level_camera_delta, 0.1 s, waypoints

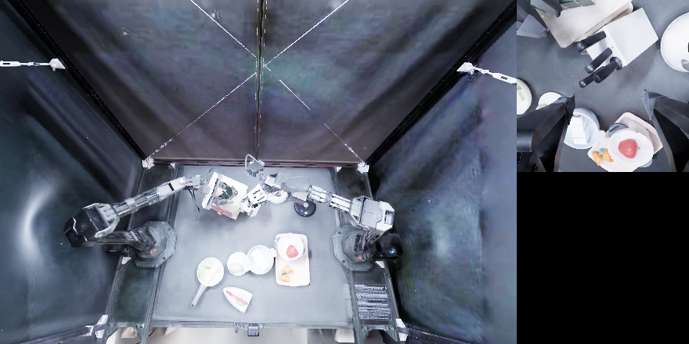R 24 897 319, -28 96 7, 80 19 57, 67. L -85 933 340, 83 56 -1, -36 52 -78, 35. Camera 1132, 2 90 44, 100 -3 0

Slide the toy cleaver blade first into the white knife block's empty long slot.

R500500500500499500500 L491491496500501499501
